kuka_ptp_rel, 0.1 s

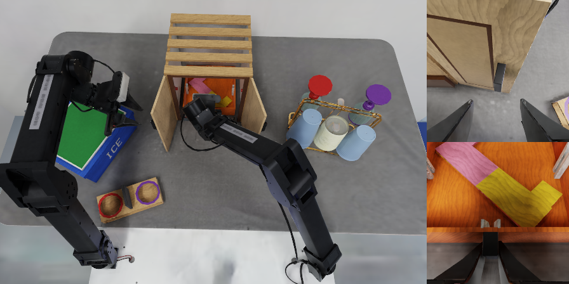R joints 43 131 98 -21 28 35, 468 21 27, 67 -1 -74, -1 -100 0, 12. L joints 5 109 107 -87 41 93, 361 215 200, 2 -64 -77, -100 -3 -1, 44. Camera 1 1 855, 40 0 -92, 2 -100 1

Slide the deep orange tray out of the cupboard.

R: PTP_REL {A1 0.26, A2 -0.78, A3 -1.19, A4 0.49, A5 -0.11, A6 0.13}
R: GRIP(0.0)
L: PTP_REL {A1 -0.90, A2 0.43, A3 1.46, A4 -0.57, A5 -2.96, A6 0.84}
L: GRIP(44.5)
